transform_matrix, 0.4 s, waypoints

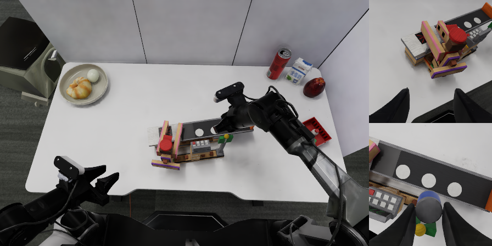R 300 -112 241, 32 21 -92, 52 -85 -1, 23. L 122 212 261, 60 -48 -64, -43 -87 25, 40. Camera 2 0 859, 42 3 -91, 4 -100 -1
right matrix: 0.791 0.521 0.322 0.300 0.476 -0.854 0.211 -0.112 0.385 -0.014 -0.923 0.241; gripper: 0.023
left matrix: 0.672 -0.427 0.605 0.122 -0.120 -0.869 -0.480 0.212 0.731 0.250 -0.635 0.261; gripper: 0.040

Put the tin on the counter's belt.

right matrix: 0.813 0.518 0.265 0.305 0.482 -0.855 0.192 -0.067 0.326 -0.029 -0.945 0.208; gripper: 0.000
left matrix: 0.673 -0.426 0.605 0.123 -0.120 -0.869 -0.479 0.212 0.730 0.250 -0.636 0.261
